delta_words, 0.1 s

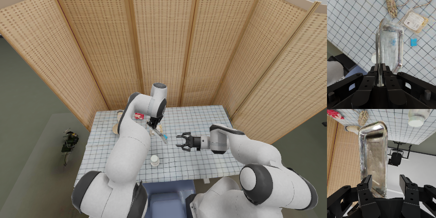R 117 891 430, -98 17 14, -10 22 -97, 50. L -49 776 480, -12 99 -12, 70 17 70, 6. Camera 1153, 1 78 63, 100 -1 0

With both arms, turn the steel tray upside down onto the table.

R right 0 tipaway 0 close 1 L left 4 down 1 away 1 tipleft 1 close 6
